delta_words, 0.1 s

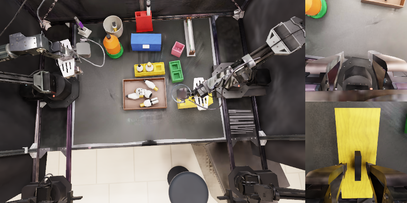R 224 920 196, 0 100 0, -10 0 100, 31. L -320 766 303, 14 99 3, 21 0 -98, 42. Camera 1020, 0 98 19, 100 0 0

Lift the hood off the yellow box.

R left 2 up 4 away 1 tipaway 0 open 1 L right 0 open 1
